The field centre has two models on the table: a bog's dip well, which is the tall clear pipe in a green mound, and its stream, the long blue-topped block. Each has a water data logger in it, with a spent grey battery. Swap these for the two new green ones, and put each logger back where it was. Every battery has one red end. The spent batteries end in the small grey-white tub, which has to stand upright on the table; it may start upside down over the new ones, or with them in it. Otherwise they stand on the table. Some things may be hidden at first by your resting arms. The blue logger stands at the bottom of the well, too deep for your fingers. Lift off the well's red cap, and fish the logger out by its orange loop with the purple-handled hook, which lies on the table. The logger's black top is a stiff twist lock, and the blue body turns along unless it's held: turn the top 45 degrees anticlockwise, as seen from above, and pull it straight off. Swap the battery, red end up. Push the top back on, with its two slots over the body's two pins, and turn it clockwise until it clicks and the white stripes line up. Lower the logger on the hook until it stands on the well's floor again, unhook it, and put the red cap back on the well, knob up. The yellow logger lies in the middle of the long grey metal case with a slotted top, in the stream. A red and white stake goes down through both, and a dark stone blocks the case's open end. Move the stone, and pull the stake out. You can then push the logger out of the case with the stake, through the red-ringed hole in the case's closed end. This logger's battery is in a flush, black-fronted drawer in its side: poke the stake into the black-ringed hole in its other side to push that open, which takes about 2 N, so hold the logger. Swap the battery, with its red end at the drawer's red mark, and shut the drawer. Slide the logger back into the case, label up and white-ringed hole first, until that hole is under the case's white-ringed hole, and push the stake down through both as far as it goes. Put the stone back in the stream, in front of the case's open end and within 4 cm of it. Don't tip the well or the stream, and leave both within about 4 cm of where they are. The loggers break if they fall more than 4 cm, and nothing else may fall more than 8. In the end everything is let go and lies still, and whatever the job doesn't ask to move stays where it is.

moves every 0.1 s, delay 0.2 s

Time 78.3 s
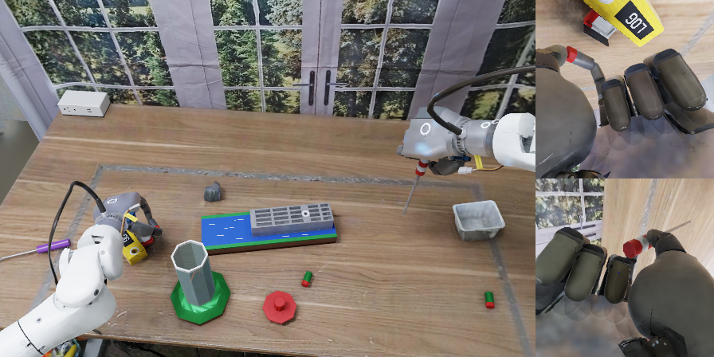C549 R574647386538581545567509426012e615604270 L434699386518597514442500581031e386644269

L560459503501516504490
L562459503501516504490
L565463500500517503490
L567467498500518503490
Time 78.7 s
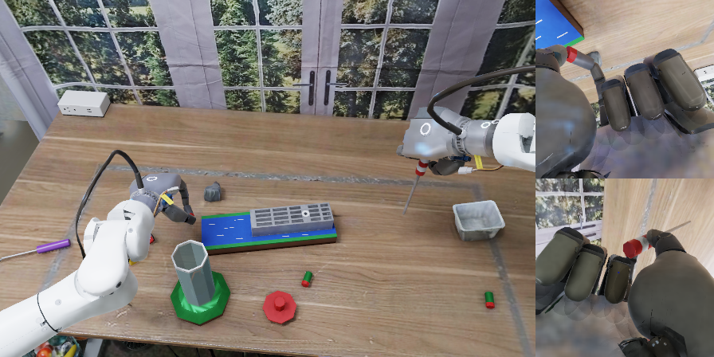C549 R574647386538581545567509426012e615604270 L456685385515598509460498592031e388640281

L567484491501518504490
L566499484501518504490
L562521475499518504490
L557530473499517504490
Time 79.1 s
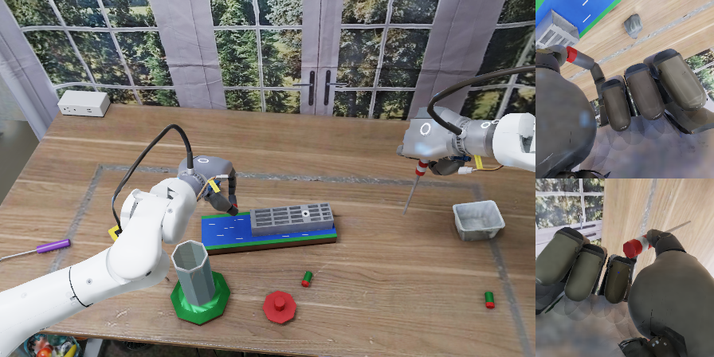C549 R574647386538581545567509426012e615604270 L482676383512599506483496599031e395638292

L554536471498516504490
L554536470498516504490
L554536471499516504490
L554536471499516503490
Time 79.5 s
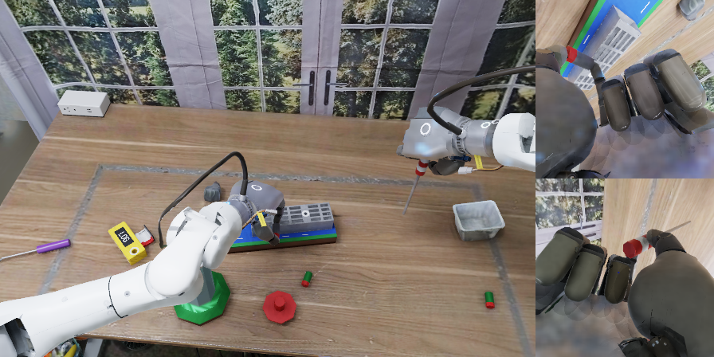C549 R574647386538581545567509426012e615604270 L504688372507600502507497600031e404643296

L552535472499515503490
L549533473500514504490
L540528478500512503490
L531524483499509502490
